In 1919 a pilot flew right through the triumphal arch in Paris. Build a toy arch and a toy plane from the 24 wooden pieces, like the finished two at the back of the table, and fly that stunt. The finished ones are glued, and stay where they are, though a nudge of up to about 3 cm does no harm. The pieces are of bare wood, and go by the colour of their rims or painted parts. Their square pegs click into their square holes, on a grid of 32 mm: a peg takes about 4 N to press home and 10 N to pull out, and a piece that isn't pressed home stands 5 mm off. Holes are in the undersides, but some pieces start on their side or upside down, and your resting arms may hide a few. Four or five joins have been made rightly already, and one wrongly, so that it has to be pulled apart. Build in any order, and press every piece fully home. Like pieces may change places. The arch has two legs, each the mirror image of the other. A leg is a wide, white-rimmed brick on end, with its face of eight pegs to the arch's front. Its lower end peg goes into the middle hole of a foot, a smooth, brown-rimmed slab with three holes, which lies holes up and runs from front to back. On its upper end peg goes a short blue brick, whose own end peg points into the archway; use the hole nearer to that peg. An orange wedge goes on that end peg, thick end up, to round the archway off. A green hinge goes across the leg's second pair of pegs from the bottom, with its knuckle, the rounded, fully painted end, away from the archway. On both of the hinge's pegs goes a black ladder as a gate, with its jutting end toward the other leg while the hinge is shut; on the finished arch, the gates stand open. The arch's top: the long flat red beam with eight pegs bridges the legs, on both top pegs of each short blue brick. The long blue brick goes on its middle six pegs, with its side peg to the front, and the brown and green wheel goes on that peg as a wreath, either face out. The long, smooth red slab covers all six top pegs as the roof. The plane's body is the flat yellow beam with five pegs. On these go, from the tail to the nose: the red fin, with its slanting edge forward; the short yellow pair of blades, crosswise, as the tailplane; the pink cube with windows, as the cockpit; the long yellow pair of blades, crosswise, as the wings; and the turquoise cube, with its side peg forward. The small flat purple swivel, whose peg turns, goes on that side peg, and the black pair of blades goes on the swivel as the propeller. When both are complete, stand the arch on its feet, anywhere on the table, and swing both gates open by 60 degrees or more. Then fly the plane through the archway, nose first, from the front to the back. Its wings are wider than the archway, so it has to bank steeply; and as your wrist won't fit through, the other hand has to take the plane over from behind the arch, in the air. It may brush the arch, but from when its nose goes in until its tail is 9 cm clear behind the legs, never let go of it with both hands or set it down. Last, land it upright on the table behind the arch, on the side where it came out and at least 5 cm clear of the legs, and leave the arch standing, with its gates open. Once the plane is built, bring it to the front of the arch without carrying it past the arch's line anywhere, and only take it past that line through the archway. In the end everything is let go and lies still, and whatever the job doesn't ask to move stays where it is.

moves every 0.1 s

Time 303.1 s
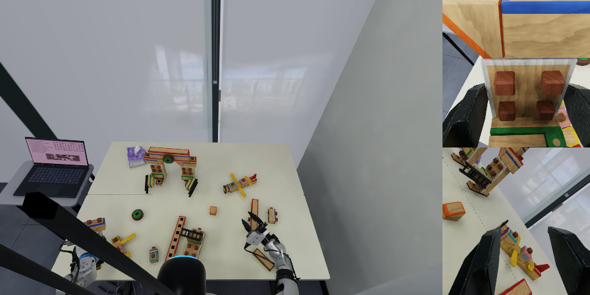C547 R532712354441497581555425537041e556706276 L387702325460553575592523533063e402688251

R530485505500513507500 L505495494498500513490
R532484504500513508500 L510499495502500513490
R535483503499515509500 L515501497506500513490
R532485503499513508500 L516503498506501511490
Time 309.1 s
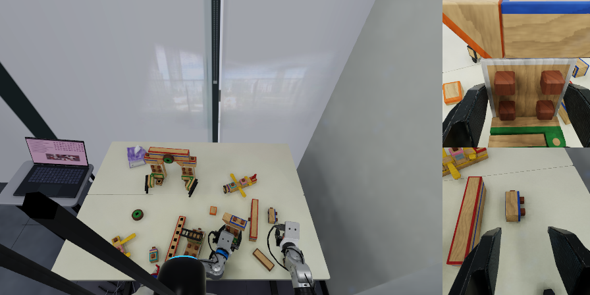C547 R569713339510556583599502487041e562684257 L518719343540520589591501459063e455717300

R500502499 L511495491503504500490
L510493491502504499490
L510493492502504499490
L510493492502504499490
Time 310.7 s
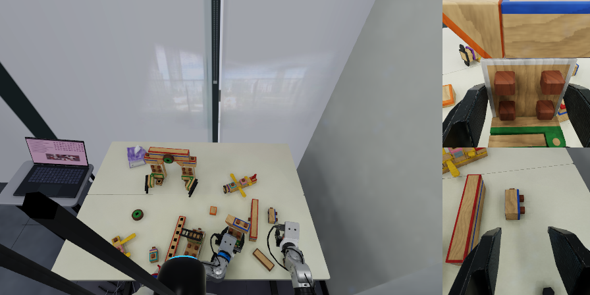C547 R569713338510556582599501487041e562684257 L521718341543517588590501456063e456717300

L499511500
L499508501
L499508501
L498510501
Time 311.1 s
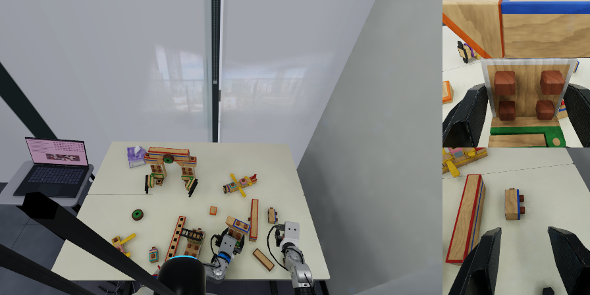C547 R569713338510556582599501487041e562684257 L522721340544517588590501456063e456718299

L498511501
L498508501500499501514
L498504501500499501511
L498503501500499501509
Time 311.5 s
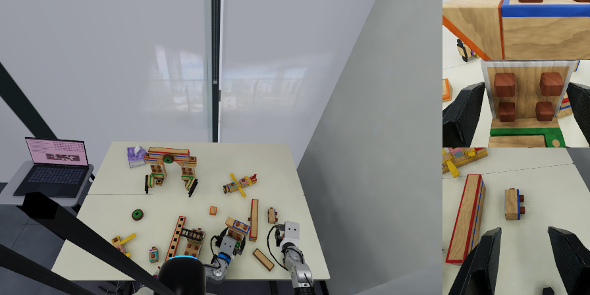C547 R569713338510556582599501487041e562684257 L522722340544516589590501456073e456718298

L499505501
L499505501
L499504500
L499503500
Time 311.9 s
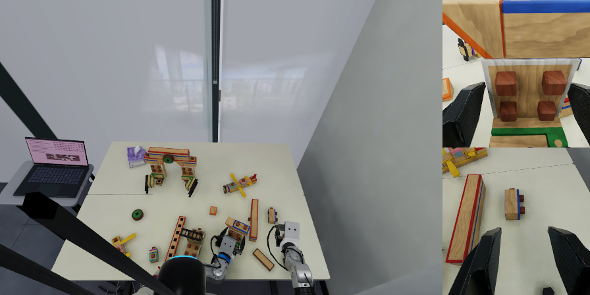C547 R569713338510556582599501487041e562684257 L521722341543517589590502456073e456718298

L500502500
hold
hold
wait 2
L498496496
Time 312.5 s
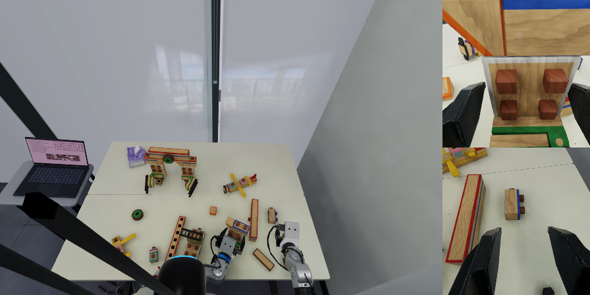C547 R569713338510556582599501487041e562684257 L521723341543517589590502456073e456719298

L497492493
L495485488
L492482486
L489472480
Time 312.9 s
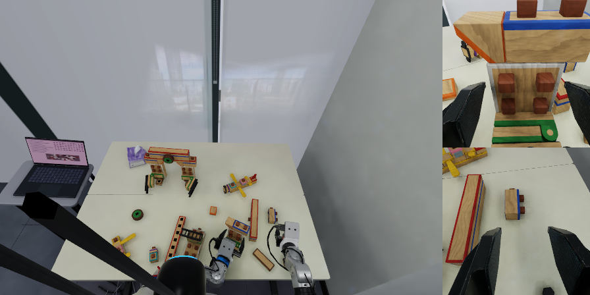C547 R569713338510556582599501487041e562684257 L519718336543517589590502456073e455718298

L487466475
L491475482e504502497
L496487490e503504495
L498497499
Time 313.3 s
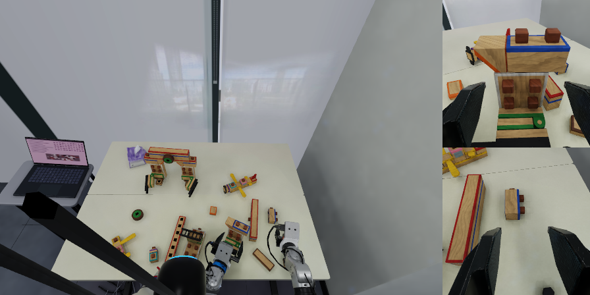C547 R569713338510556582599501487041e562684257 L517711331544518588590501456073e456719298

L498497501
hold
hold
hold
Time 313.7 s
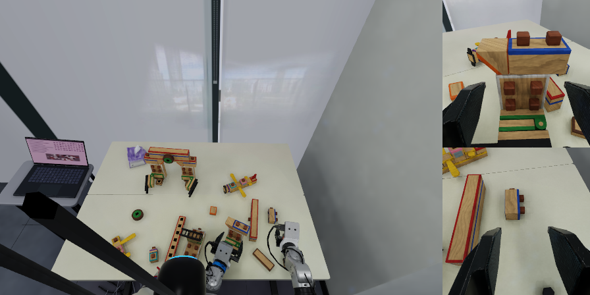C547 R569713338510556582599501487041e562684257 L517710331543517589590502456073e456719298

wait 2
L500500501497500501507
L501500501495500503507
L502504501494500503500
L502507502495501503500e506505492
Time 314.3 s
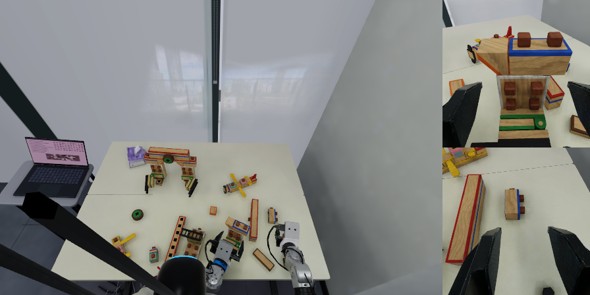C547 R569713338510556582599501487041e562684257 L517711331542522588590501457079e458718298

L501510503496500502500e504508489
L502508504497500502500
L502506504498500502500
L502505502
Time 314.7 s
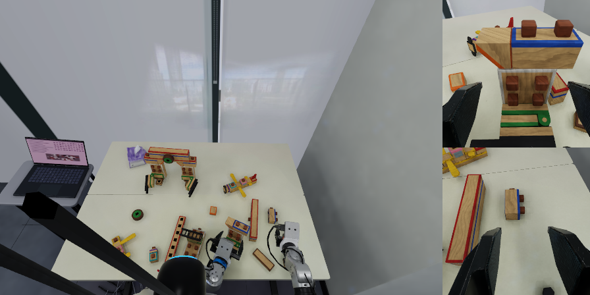C547 R569713338510556582599501487041e562684257 L517713333541526588590502457079e459720295

L502503500
L502502499
L502501499
L502501498
L502501498
L502501498
L502501499
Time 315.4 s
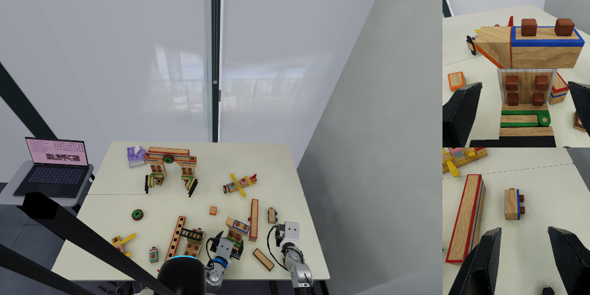C547 R569713338510556582599501487041e562684257 L517714333541527587590502457079e459720295

hold
hold
hold
hold
L504510506
